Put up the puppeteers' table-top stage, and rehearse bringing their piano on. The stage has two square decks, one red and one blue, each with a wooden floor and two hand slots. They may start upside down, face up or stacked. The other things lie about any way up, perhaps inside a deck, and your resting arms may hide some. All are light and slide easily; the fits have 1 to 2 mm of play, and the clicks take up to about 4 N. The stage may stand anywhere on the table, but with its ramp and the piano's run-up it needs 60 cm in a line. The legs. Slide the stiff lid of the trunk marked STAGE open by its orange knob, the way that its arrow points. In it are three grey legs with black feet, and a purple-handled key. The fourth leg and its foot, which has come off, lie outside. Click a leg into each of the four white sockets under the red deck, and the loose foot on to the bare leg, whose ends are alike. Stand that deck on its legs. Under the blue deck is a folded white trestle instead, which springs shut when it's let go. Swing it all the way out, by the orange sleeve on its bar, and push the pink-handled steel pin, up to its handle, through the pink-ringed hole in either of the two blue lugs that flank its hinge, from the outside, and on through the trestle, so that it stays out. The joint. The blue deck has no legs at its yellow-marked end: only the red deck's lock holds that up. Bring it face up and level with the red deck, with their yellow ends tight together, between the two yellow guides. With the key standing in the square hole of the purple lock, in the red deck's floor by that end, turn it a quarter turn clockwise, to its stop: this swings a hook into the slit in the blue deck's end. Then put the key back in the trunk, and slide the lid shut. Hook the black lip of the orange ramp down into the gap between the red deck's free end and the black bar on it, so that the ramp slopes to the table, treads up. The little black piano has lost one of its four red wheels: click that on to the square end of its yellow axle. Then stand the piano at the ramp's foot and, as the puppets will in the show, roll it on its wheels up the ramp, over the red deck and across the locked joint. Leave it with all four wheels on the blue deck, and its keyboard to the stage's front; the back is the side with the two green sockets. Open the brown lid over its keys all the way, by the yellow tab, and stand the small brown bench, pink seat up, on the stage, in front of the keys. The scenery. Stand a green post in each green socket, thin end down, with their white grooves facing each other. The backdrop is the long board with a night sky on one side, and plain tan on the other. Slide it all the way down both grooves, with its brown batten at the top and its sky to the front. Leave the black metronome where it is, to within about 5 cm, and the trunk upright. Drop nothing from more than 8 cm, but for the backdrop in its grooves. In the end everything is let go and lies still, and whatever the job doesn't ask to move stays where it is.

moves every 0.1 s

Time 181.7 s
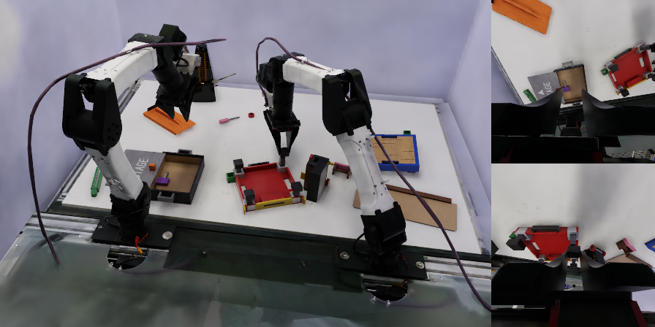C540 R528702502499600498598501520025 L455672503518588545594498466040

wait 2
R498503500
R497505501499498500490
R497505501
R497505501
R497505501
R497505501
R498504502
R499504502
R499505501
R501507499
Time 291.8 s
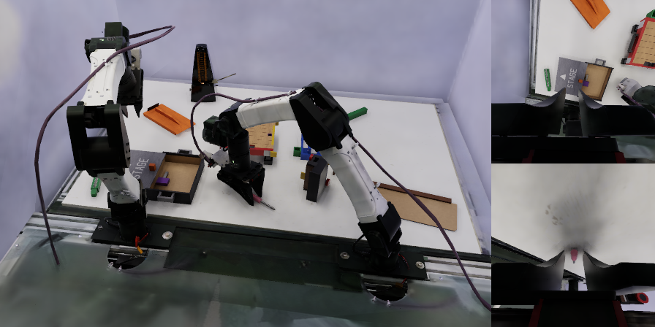C540 R505719470507600493560501580037 L424665496496583555600500506027

R500498500500500500462
R500498500500501500462
R499499500500501500476
R499498501500501500487
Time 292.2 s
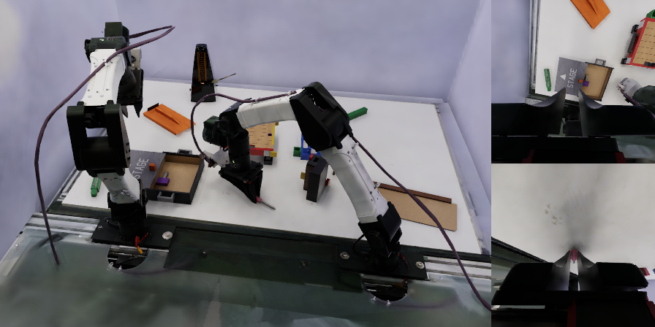C540 R506719470507600494560501580013 L424665496496583555600500506027

R499498500500501500487
R499498500500501500487
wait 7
R499499501
hold
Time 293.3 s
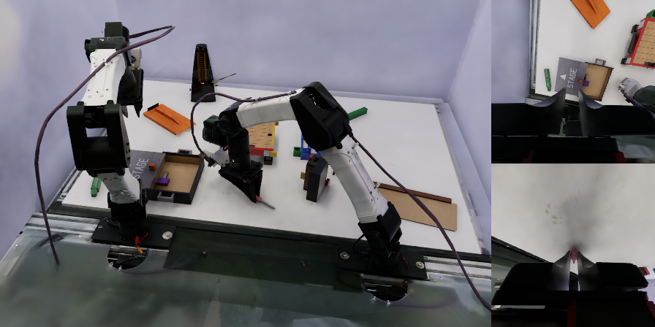C540 R506719470507600494560501580013 L424665496496583555600500506027

hold
hold
R500490500
R500479500
R498461508504503505490
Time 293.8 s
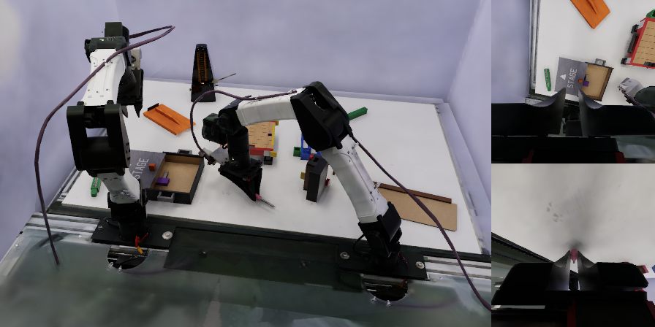C540 R505716470507600494560501580013 L424665496496583555600500506027

R498448514507506510490
R504443522509512513490
R508443529509518514490
R516455534507523512490
